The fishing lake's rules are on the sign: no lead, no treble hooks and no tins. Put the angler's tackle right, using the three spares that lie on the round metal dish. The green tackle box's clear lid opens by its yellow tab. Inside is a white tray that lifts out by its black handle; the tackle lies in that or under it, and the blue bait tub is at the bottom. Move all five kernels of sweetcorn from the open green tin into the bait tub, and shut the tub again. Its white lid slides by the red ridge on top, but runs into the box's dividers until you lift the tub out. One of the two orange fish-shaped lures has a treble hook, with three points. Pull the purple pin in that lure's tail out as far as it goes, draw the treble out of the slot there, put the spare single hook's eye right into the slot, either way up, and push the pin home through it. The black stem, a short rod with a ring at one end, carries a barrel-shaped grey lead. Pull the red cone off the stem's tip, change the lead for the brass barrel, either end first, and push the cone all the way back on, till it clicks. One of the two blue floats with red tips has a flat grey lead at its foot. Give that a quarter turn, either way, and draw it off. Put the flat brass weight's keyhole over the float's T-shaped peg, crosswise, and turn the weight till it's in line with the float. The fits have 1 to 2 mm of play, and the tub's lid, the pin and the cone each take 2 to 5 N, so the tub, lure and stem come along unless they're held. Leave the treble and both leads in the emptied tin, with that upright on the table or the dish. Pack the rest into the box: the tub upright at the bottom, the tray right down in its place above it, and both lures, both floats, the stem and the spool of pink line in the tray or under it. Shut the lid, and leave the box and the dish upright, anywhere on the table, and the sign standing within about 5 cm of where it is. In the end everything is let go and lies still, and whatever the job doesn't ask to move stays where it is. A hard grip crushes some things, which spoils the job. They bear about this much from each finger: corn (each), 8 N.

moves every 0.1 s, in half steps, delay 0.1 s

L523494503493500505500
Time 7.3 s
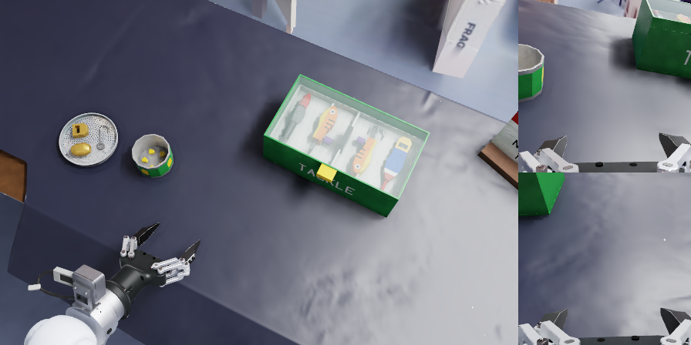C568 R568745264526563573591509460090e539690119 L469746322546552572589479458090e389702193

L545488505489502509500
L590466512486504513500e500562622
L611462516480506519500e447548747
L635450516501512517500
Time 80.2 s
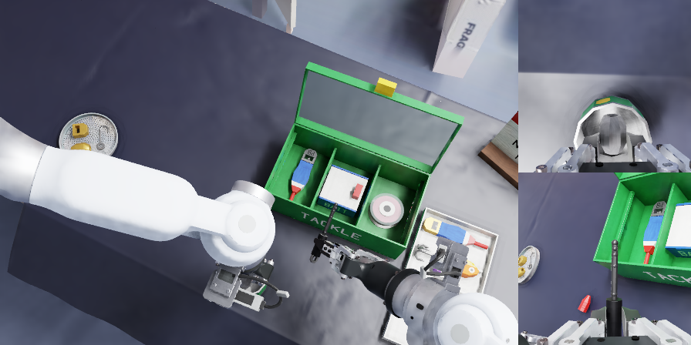C568 R527719311446563556577564501015e618632205 L499749301502600500408501539026e414640316

L494532496
L497522497
L497518497
L497510497500500500514
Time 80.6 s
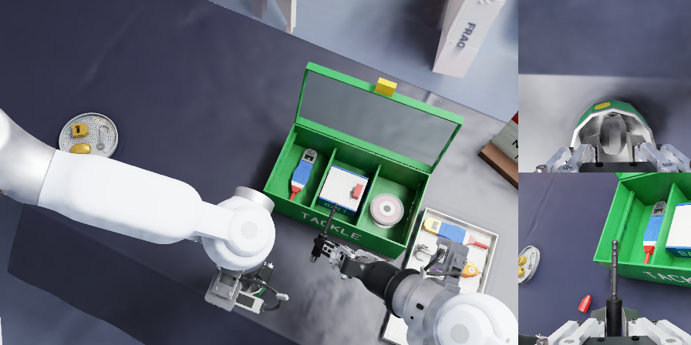C568 R527719311446563556577564501015e618632205 L499753301501600501408501539027e416642317

L494506496500500500506
L496504495
L496504495
L496504495
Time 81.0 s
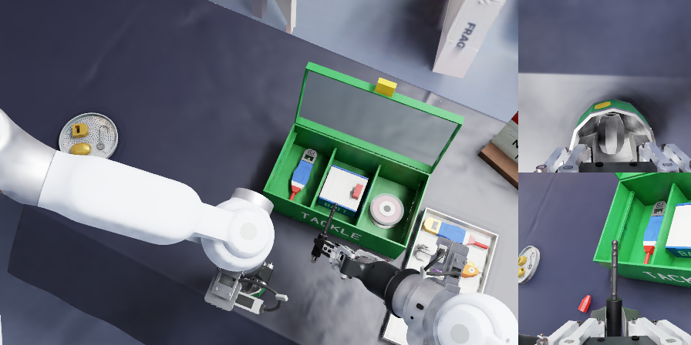C568 R527719311446563556577564501015e618632205 L499753301502600501408501539032e416642317

L496504495
L496504495
L497502497
hold
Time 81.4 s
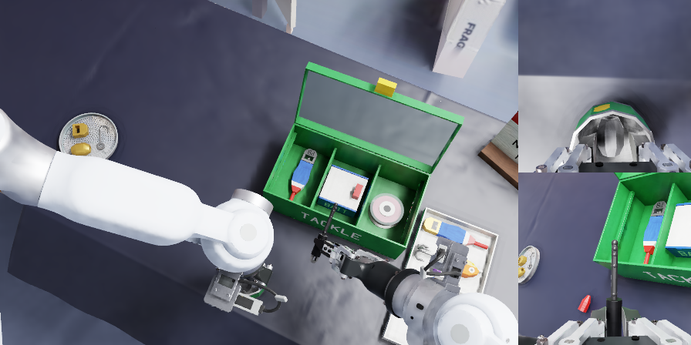C568 R527719311446563556577564501015e618632205 L498754300501600501408501540032e415642317

hold
hold
L500480500
L500460500
L504430505
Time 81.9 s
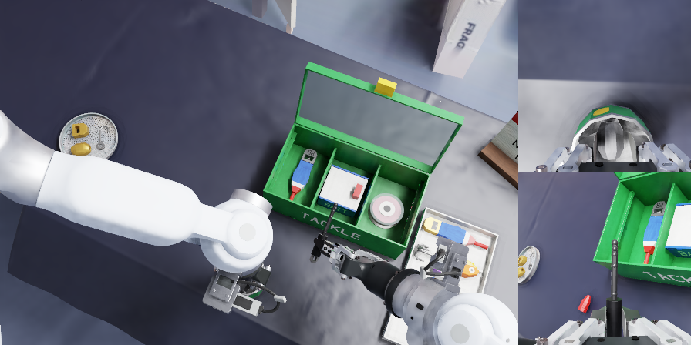C568 R527719311446563556577564501015e618632205 L497751300501600500408501539032e414640316

L506416504
L496434515502492499500
L483458522502484499500
L453484544502464499500
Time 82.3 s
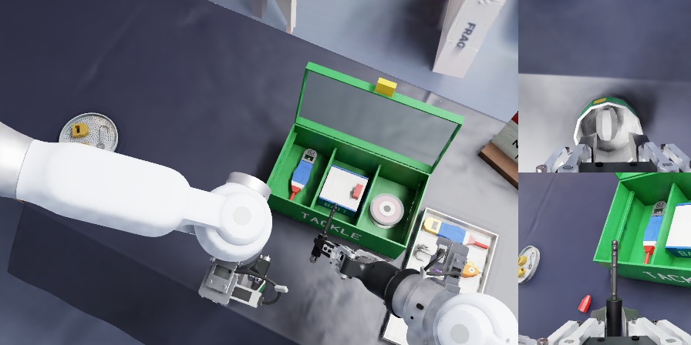C568 R527719311446563556577564501015e618632205 L494739303500600500405500530032e406635313

L433494561501450497500
L412502574500438500500e409494460
L407502579500432500500e414496456
L405502584502432499500
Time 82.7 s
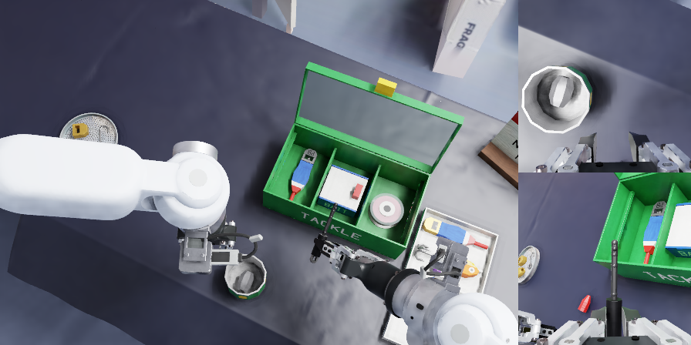C568 R527719311446563556577564501015e618632205 L479739315501600500400501493032e394635307

L405504582502432499500
L405504582500432500500
L405502584500432500500
L403502585502432499505
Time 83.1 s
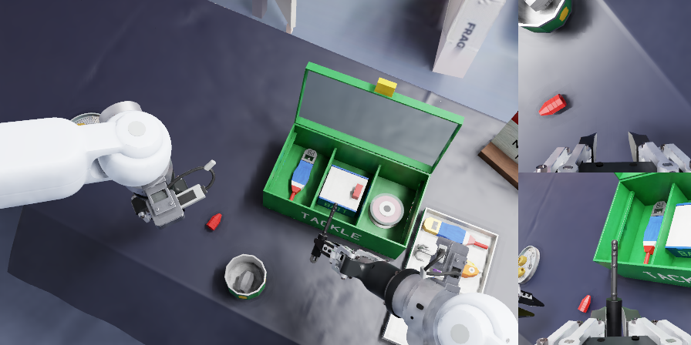C568 R527719311446563556577564501015e618632205 L460740331500600500415501447032e380636298

L403502585502430499505
L403502585500430500500
L403504585500432500500
L400504586502432499500
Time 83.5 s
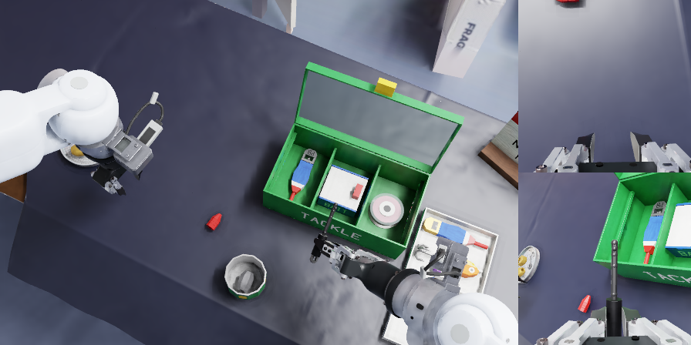C568 R527719311446563556577564501015e618632205 L438742348500600500456500410036e373638292

L400504586502430499500
L403502583502432499500
L406502581500436500500
L427500564500450500500
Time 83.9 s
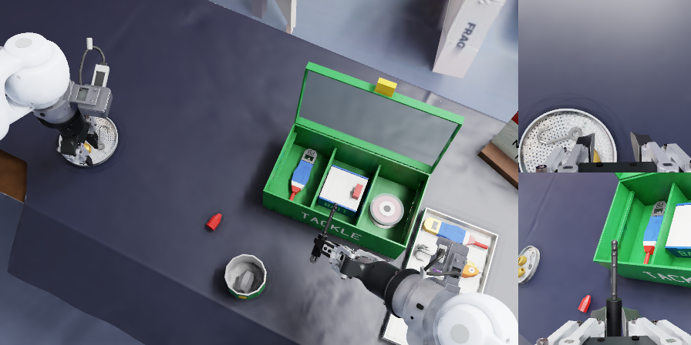C568 R527719311446563556577564501015e618632205 L419743363500600500500500400036e372639291

L446500551503464501500e505514507
L477498527502482499500e503512503
L494498511500494500500
L503496503
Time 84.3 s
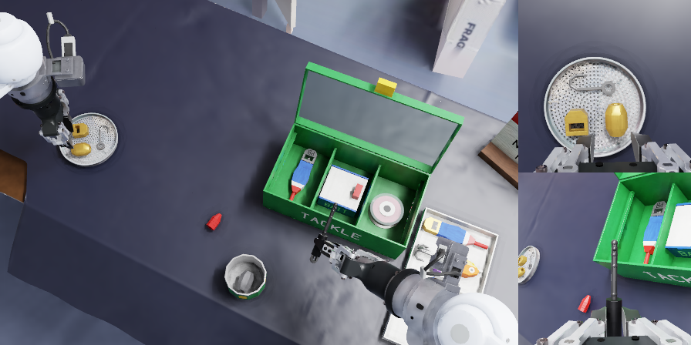C568 R527719311446563556577564501015e618632205 L414743368500600500512500401036e372640291

L503498503
L503498503
L503498503
L503498503
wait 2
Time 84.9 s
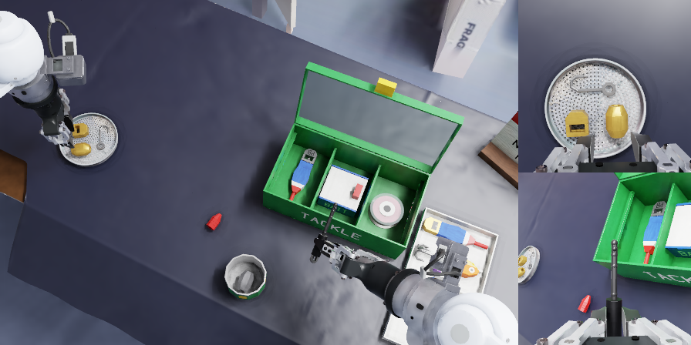C568 R527719311446563556577564501015e618632205 L414743368500600501512501401036e373641292

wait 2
L505516496
L509534492500496500500
L508546488
L505546491
L502534495
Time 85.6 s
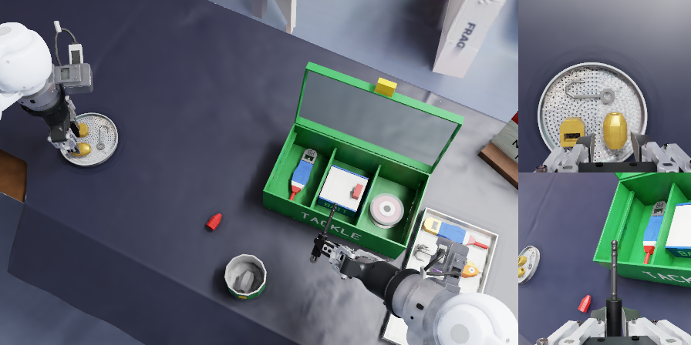C568 R527719311446563556577564501015e618632205 L416751367500600501514501401036e374642293

L499524498
L500514500
L500510500
L500506500499500498478
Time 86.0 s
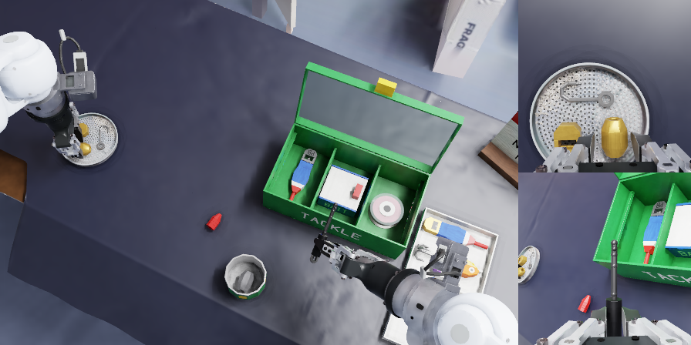C568 R527719311446563556577564501015e618632205 L416753367499600501514501401036e375643293

L501502497499500498478
L499500498500500500484
L500500500500500500490
L498500501500500500490
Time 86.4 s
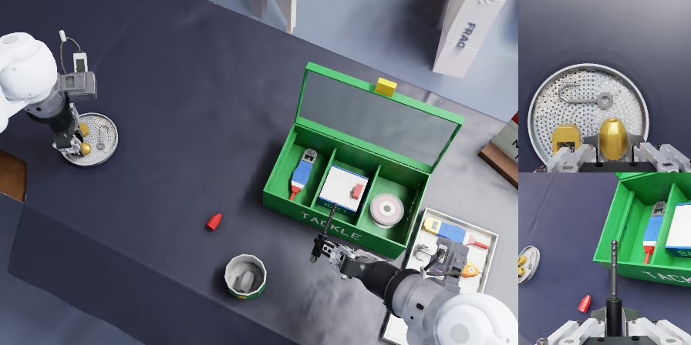C568 R527719311446563556577564501015e618632205 L416753366500600500514500401025e374643293

L500500500500500500490
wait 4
L500480500
L500458500
L512442502504506498490
L523438499507512497490
L561448489515528494490
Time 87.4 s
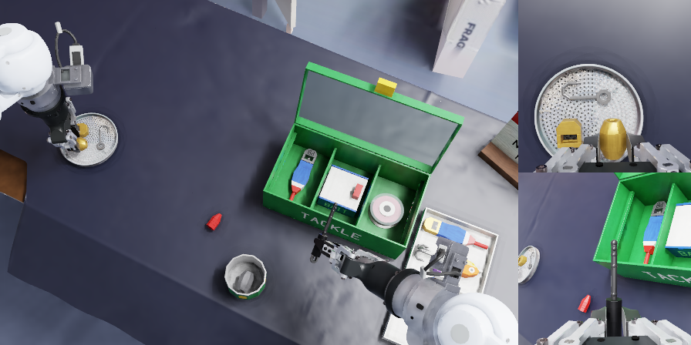C568 R527719311446563556577564501015e618632205 L419743366501600504507504400025e372641290

L592460480519542490490
L617464469523552488490
L620462471525556487490
L625460466525558487490
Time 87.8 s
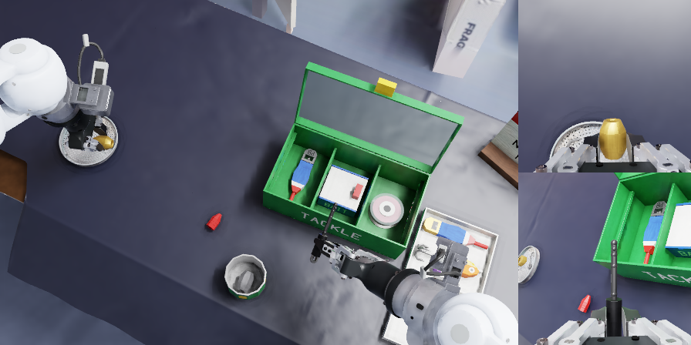C568 R527719311446563556577564501015e618632205 L440736361513598518473521406025e369640287

L623462467526556489490
L623462467527558486490
L623462467527558486490e500514500
L618462467526556489490e505516507
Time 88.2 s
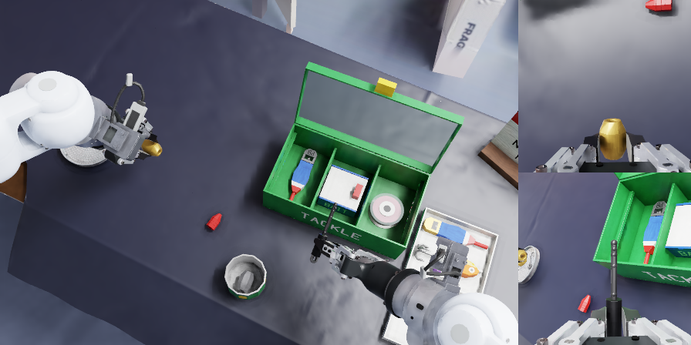C568 R527719311446563556577564501015e618632205 L465729356530591528441541430025e368640287

L623464463525556487490
L624464464525556487490
L620466466526556489490
L620466466526556489490
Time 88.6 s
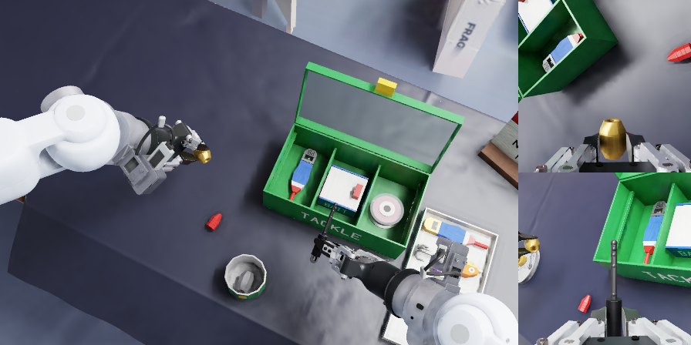C568 R527719311446563556577564501015e618632205 L490721349549582528424557468025e372642291

L620466466523556488490
L618466467523556488490e538522538
L616464472526554489490e545526539
L618464471525554487490
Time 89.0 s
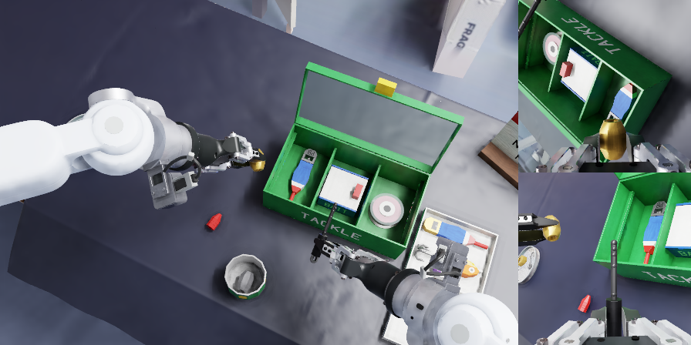C568 R527719311446563556577564501015e618632205 L511715343564574520423564506025e379644297

L618464471525556487490
L612468476526552489490
L608468478524550490490
L582474478518538490490
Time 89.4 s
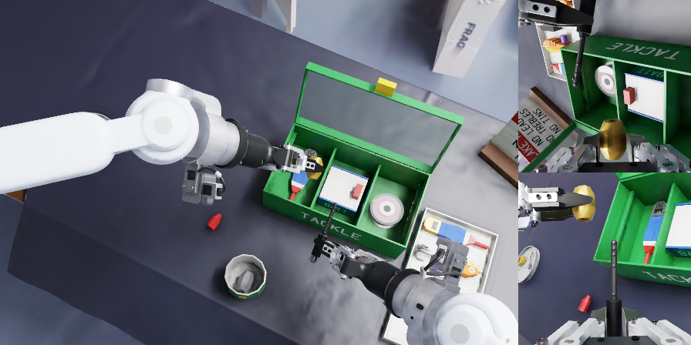C568 R527719311446563556577564501015e618632205 L534709336575566504440565546025e390647305

L558482482512526493490e539512520
L519502474507514497490
L498512466
L492512475
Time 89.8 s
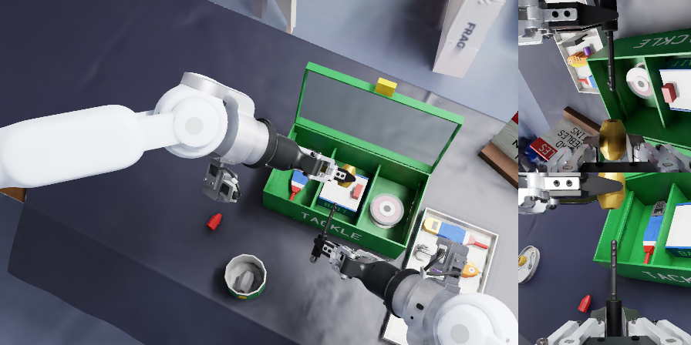C568 R527719311446563556577564501015e618632205 L540708331577563499448564557025e396648309

L497506488
hold
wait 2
L497506497498498501490
L496508495497496499490
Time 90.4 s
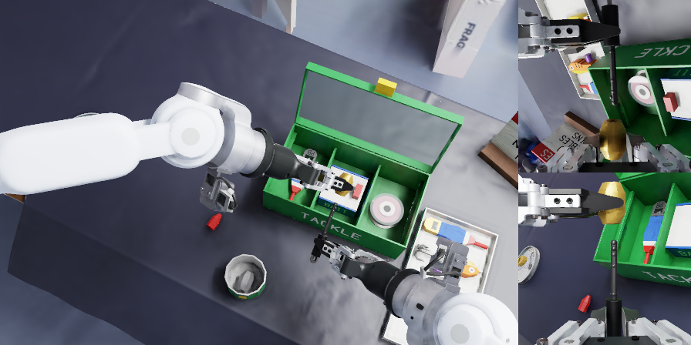C568 R527719311446563556577564501015e618632205 L540709329577563500447564556025e394649308

L496510491496496500490
L497510488
L497508488
L495506489498498501490
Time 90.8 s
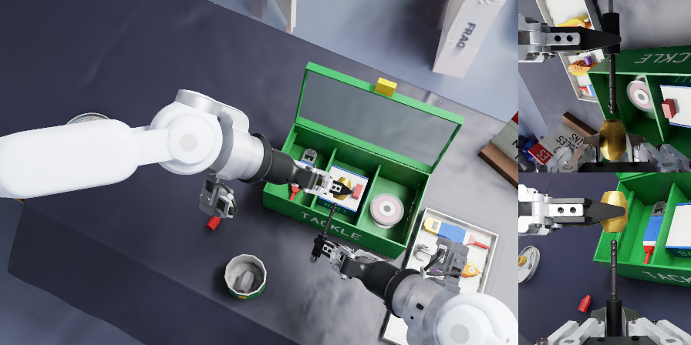C568 R527719311446563556577564501015e618632205 L539710328577563500447565554025e394649307

L495506489
L497504488
L495506489
L495508487
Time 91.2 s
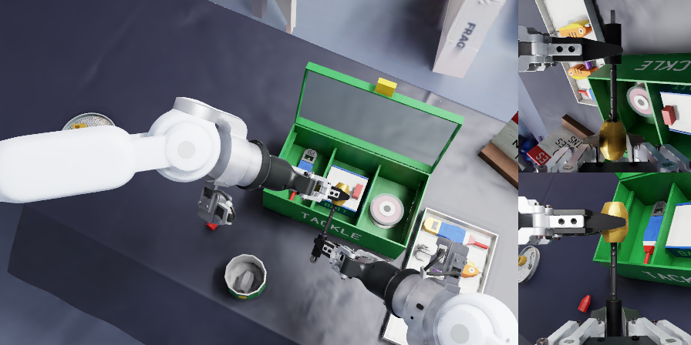C568 R527719311446563556577564501015e618632205 L538711326577564500446565553025e392650307

L495506487
L495506487e495492498
L495508487e495492498
L495508487
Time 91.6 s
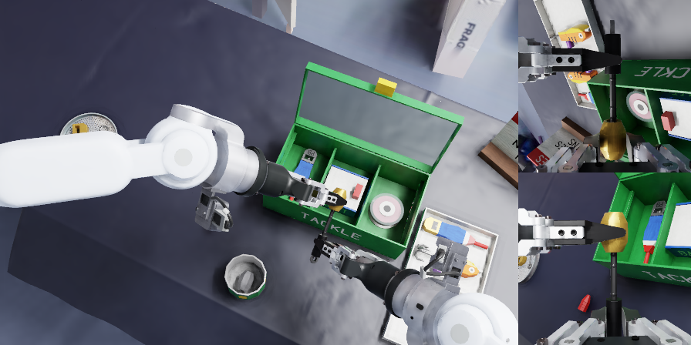C568 R527719311446563556577564501015e618632205 L537712324577564500446565553025e392649306

L495506487
L495506487
L494508485
L496508484
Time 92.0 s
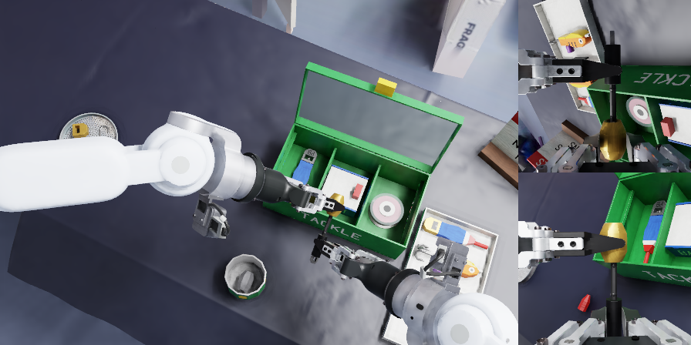C568 R527719311446563556577564501015e618632205 L537713322577564500446565553025e391649306

L496508484
L496508484
L493508483
L493508483
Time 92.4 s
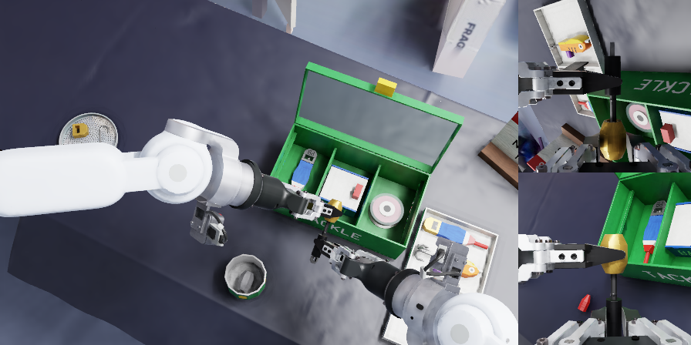C568 R527719311446563556577564501014e618632205 L535714319577564500446565553025e389650305

L496508484
L496508484
L494510485
L494508485
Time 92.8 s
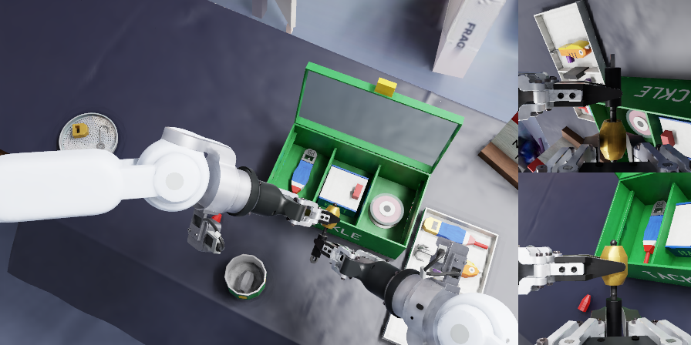C568 R527719311446563556577564501014e618632205 L535715317577564500446565553025e388650304

L494508485
L496506486
L498506490
L498502496
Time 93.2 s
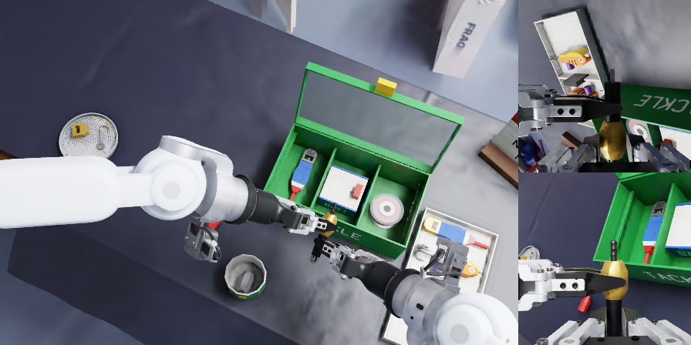C568 R527719311446563556577564501014e618632205 L534717315577564500446565553025e388650304

hold
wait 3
L499502498500500500514
L500502500500500500512
L500502500500500500509
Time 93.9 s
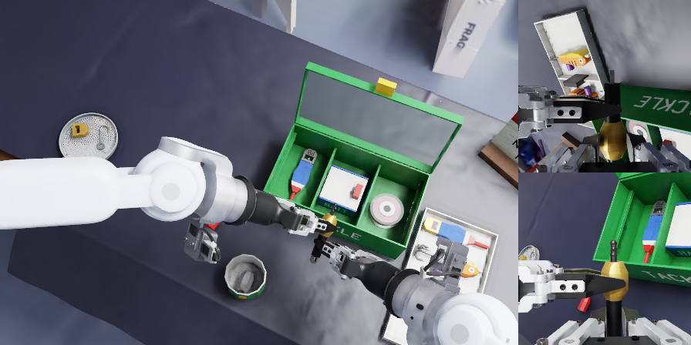C568 R527719311446563556577564501014e618632205 L534717315577564500446565553035e387650303

hold
L484488503
L468474503
L455468506501500502500
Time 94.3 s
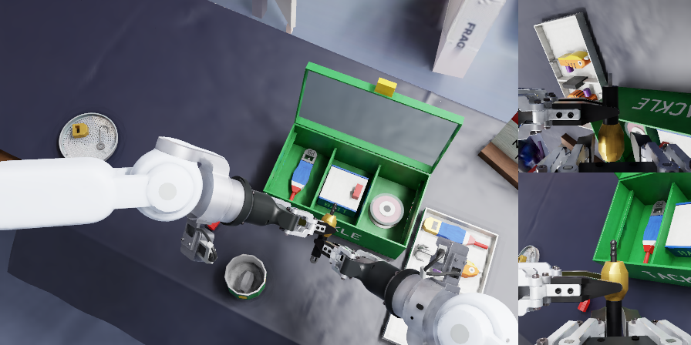C568 R527719311446563556577564501014e618632205 L530715315577564500446565553035e385649302

L450470506501502506500
L439504515502502521500
L432534525504502535500
L419560530503502547500
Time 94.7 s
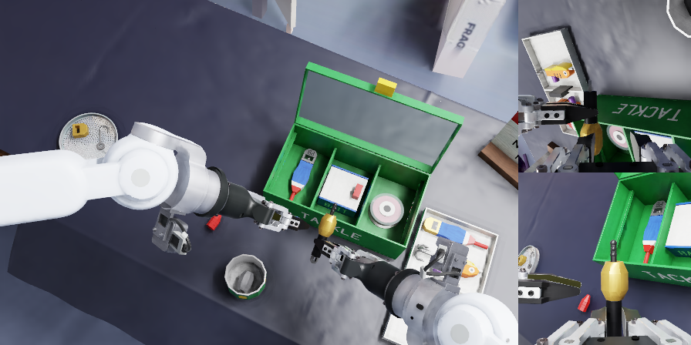C568 R527719311446563556577564501014e618632205 L517717317566575499437556554035e381645299

L412568533503502553500
L408572535504502555495
L408572535504504555495
L408572535501504554500
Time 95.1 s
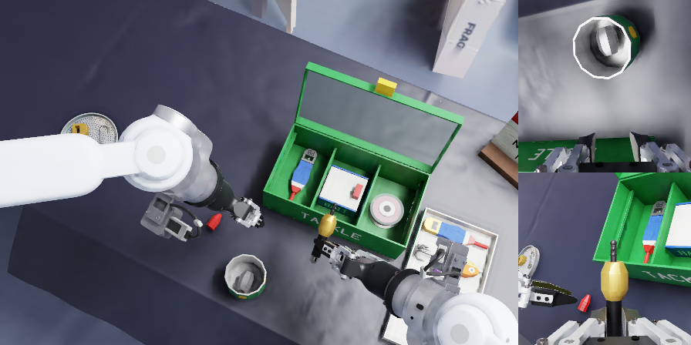C568 R527719311446563556577564501014e618632205 L495734323527596499421523557032e389642305

L413568535502502551500
L432552529502502540500
L451538519502502530500
L476518515502500514500
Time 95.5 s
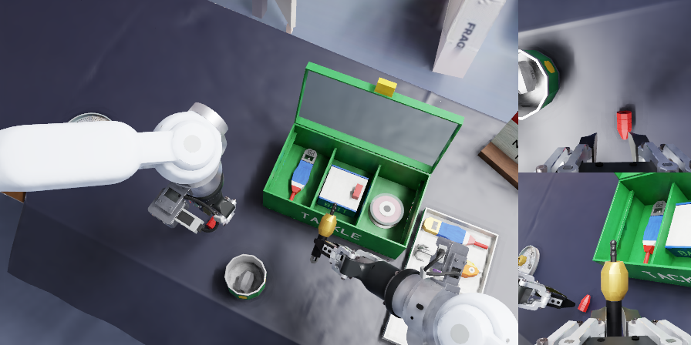C568 R527719311446563556577564501014e618632205 L483744328502600500418502558031e396640309

L494506507e510488504
L500498504e505488502
L500496504
L502498504
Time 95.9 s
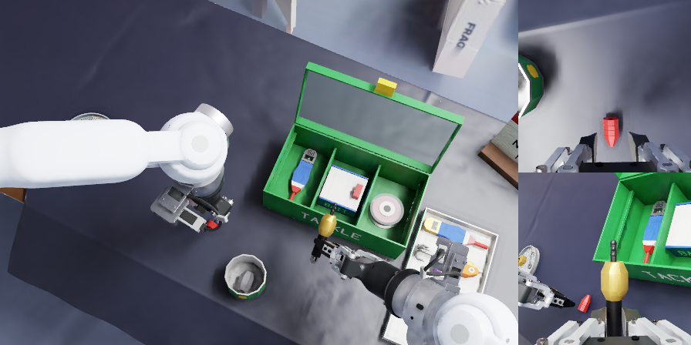C568 R527719311446563556577564501014e618632205 L482745328500600500418500558031e399640311

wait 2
L503516503500506500500
L503534503500510500500
L500546496498506501500
L500544496
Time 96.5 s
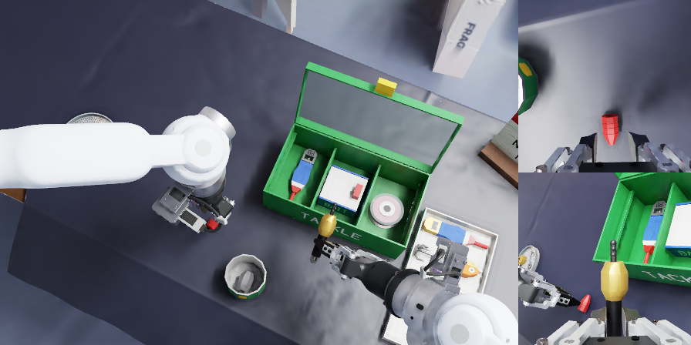C568 R527719311446563556577564501014e618632205 L483751329501600501421500561031e400641311

L499532498e516490506
L498524496e516478506
L494512502
L496510502
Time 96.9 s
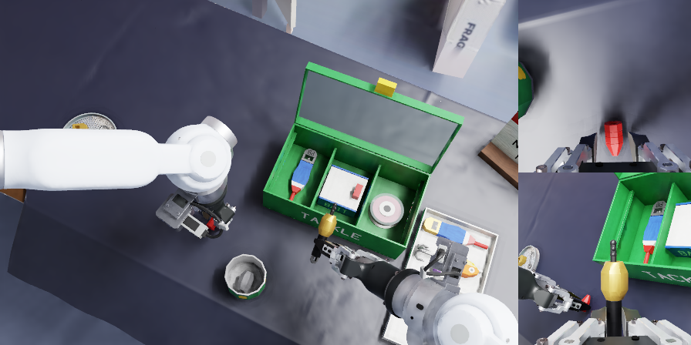C568 R527719311446563556577564501014e618632205 L483755329500600500421500561031e402640312

L498504501500502500477
L499504498500502500476e505486502
L498504496500500500484e505486502
L498502496500500500492
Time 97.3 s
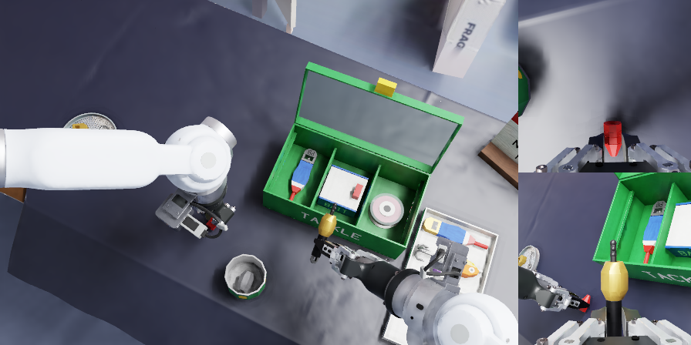C568 R527719311446563556577564501014e618632205 L483755329501600501421500562017e403639313

L497502497498500501492
L497502497498500501492
hold
hold
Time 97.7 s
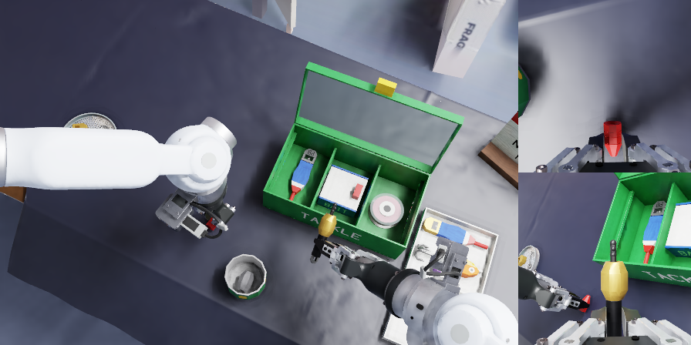C568 R527719311446563556577564501015e618632205 L483755329501600500421501562017e403638312

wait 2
L499482498
L499462498
L515436504502500495490
L527426508502500488490e487452490
L563424510502500473490e482460488
